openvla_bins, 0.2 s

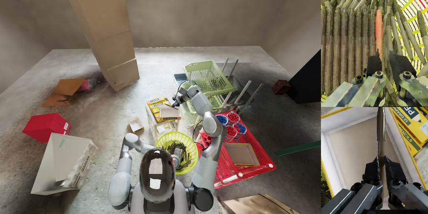R 110 -5 1176, -51 39 77, 34 -73 59, 9. L 185 467 1170, 30 24 92, 91 23 -36, 13. Camera 1556, -2 -63 -77

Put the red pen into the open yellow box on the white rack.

126 131 135 128 128 128 0 128 132 132 128 128 128 34
